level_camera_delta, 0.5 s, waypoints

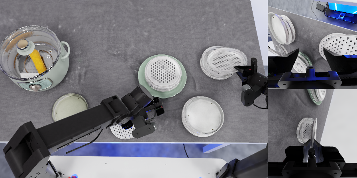R 385 801 403, -42 52 75, -25 -85 46, 9. L 39 825 228, 45 88 15, -84 48 -25, 87. Camera 884, -2 93 37, 100 2 0

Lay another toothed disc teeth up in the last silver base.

R496446494493505511491 L465475488504502485501
